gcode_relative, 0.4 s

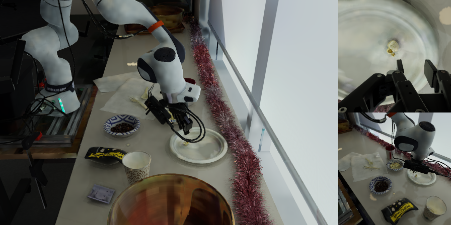R 548 -317 59, 21 17 -96, -45 89 6, 34. Camera 463 -1282 738, 2 85 -53, 100 -3 0

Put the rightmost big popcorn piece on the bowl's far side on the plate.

G91 G1 X2.2 Y63.8 Z14.1 A-1.6 B6.3 C21.0 S24.9
